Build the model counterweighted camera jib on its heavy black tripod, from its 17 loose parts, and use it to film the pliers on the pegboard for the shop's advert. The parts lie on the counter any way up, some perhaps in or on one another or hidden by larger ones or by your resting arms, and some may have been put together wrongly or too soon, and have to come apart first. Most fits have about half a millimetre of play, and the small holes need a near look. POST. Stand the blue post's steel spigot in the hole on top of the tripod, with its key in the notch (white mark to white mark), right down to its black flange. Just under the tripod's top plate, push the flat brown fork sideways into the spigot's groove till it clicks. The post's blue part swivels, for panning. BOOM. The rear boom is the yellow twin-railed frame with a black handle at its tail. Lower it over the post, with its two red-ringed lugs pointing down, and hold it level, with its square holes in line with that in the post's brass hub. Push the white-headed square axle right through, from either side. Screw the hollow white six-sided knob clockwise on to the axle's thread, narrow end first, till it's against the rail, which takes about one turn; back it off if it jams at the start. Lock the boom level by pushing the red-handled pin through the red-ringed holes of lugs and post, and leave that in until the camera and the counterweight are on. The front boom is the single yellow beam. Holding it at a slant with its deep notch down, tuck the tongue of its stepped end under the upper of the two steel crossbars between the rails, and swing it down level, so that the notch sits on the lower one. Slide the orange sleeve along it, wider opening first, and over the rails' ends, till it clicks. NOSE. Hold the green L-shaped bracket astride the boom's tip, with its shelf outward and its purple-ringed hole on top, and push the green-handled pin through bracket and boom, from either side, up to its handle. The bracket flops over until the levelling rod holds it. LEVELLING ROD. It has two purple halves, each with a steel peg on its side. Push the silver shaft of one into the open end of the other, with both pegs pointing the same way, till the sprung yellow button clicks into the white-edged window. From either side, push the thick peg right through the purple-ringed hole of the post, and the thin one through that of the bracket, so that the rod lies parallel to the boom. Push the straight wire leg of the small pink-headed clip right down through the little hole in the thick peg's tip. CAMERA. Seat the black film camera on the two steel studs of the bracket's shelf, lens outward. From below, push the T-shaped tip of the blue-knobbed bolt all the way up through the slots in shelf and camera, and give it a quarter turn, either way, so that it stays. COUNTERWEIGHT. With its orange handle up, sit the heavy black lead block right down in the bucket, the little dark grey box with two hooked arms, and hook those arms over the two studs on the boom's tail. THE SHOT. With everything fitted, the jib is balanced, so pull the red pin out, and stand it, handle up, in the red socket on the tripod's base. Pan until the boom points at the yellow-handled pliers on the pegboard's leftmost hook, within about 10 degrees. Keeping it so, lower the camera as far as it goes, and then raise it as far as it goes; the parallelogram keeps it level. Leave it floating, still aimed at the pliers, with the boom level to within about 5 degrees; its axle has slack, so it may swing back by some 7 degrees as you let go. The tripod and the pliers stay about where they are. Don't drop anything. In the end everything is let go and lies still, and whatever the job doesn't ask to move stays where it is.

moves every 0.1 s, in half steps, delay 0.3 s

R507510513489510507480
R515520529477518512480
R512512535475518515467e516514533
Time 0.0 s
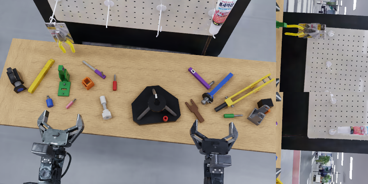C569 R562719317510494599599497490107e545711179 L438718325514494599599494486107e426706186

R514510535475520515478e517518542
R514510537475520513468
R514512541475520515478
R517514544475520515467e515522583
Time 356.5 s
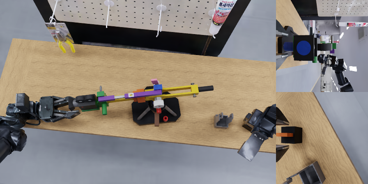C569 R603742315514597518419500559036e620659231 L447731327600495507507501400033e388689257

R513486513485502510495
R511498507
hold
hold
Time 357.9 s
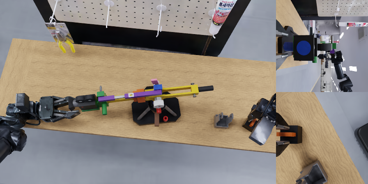C569 R606746318500600501419499559022e614663245 L447731327600495507507501400033e388689257

R500502498500500500489
R500502498500500500492
R500502498500500500492
R500502498500500500492
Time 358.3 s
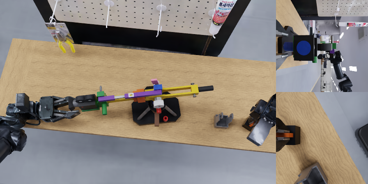C569 R606748318501600501420500560008e613663245 L447731327600495507507501400033e388689257

R500492498
R500482498
R500472502
R499464506
R499452506
R499442506
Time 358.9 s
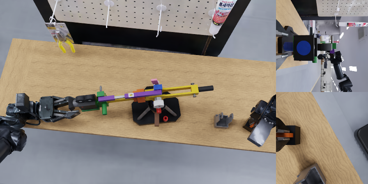C569 R606747317501600500420501559008e614663244 L447731327600495507507501400033e388689257

R499460508
R499484508
R500494502
R500494502
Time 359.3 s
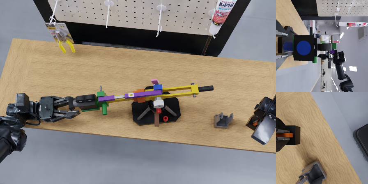C569 R606740317501600500420501560008e615660243 L447731327600495507507501400033e388689257

R500496504
R498496504
R498496504
R498496504
R498496504
R498494504
R498496504
R498496502
R498496502
R500496502
R502496502
R502496502
R493498489500484502492
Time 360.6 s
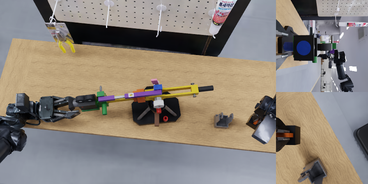C569 R606738317501600501419500559008e616660243 L447731327600495507507501400033e388689257

R483500474500468502492
R480500468500462500492
R476500466500462500492
R476500466500462500492
R478500466500462500492
R477500468500462500492
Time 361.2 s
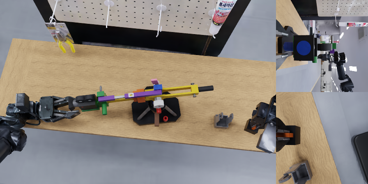C569 R602738312500600501408500540008e616659241 L447731327600495507507501400033e388689257

R477500468500462500492
R477500470500462500492
R477500472500462500492
R475500476500462500492
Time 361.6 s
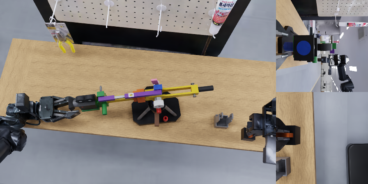C569 R597739305500600501401500512008e617658240 L447731327600495507507501400033e388689257

R478500478500462500492
R476500484500460502492
R474500487500460502492
R473500491500462500492
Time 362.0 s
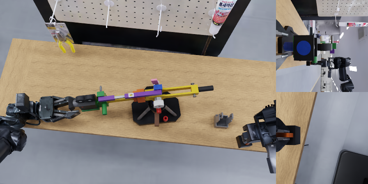C569 R593739299501600501401501484008e617659239 L447731327600495507507501400033e388689257

R475500493500462500492
R476500497500460502492e501480508
R476500497500460500492e503472508
R480500500500460498492
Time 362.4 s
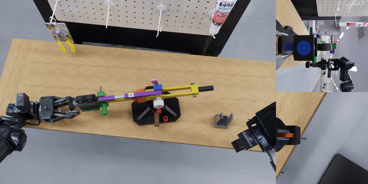C569 R589740297500600500410500456008e617659240 L447731327600495507507501400033e388689257

R480502502500460500492
R479502506500460500492
R481502506500462500492
R481502508500462498492
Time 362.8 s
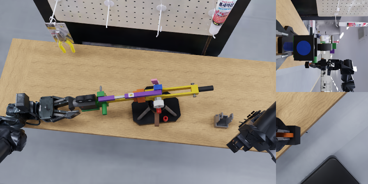C569 R585740297500600500424500435008e617656241 L447731327600495507507501400033e388689257

R481502508498460498492e498470514
R481502510500460500492e498470514
R487502513500462498492
R488504517500464498492
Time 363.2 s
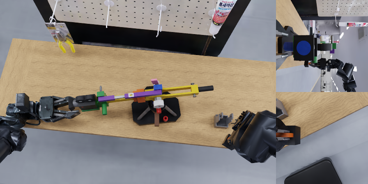C569 R581741300500600500449500414008e617652243 L447731327600495507507501400033e388689257

R488504523500468500492
R496502519500480500492
R502500518500494498492
R504500518
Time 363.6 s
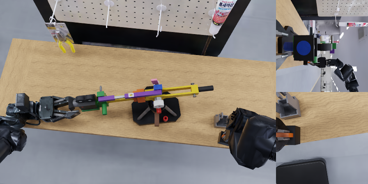C569 R577741303499600500475500403008e616647246 L447731327600495507507501400033e388689257

R504498520
R504498518
R502498518502498500492
R502498518
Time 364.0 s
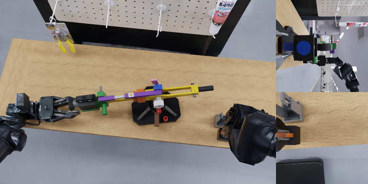C569 R577742306500600499480499402008e615647248 L447731327600495507507501400033e388689257

R502498516
R503498510
R503498506
R500498504
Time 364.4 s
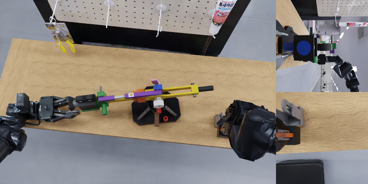C569 R577742309500600500481500402008e614647250 L447731327600495507507501400033e388689257

hold
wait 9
R502500504
R503500510
R501500510
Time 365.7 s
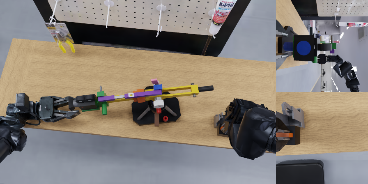C569 R577742310500600500481500402008e613646250 L447731327600495507507501400033e388689257

R499500510
R499500510
R499500510
R499502506498496502492
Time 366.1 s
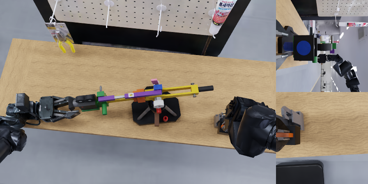C569 R578741312500600500481500402008e613646251 L447731327600495507507501400033e388689257

R496502502
R496502500500494500492
R496502500500492500492
R498502500498490500492
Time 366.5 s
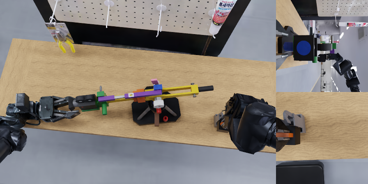C569 R577741314500600500482500402008e612646252 L447731327600495507507501400033e388689257

R500502502498490500492
hold
R502502498
R500504496
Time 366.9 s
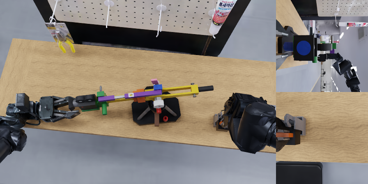C569 R577741315500600500488500401008e612646253 L447731327600495507507501400033e388689257

R500504496
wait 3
R501502506
R502502516
R501500512
R501500510
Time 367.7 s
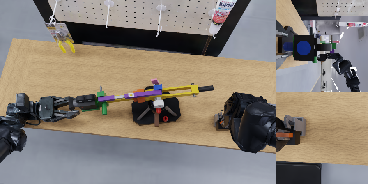C569 R577741316500600500490500401008e612646253 L447731327600495507507501400033e388689257

R501500512500502500492
R501498514
R499498514
R499500514
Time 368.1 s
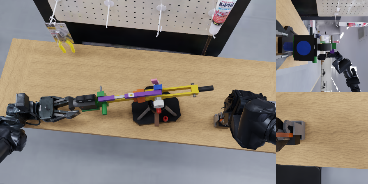C569 R577742318500600500489500401008e611646254 L447731327600495507507501400033e388689257

R499500514500502500492
R501498508
hold
hold
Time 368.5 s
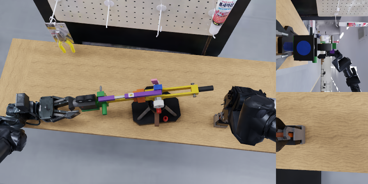C569 R578742321500600500489500401008e610646256 L447731327600495507507501400033e388689257

hold
R500500500
R500502500500504500492
R500504500
R500506500
R500506500
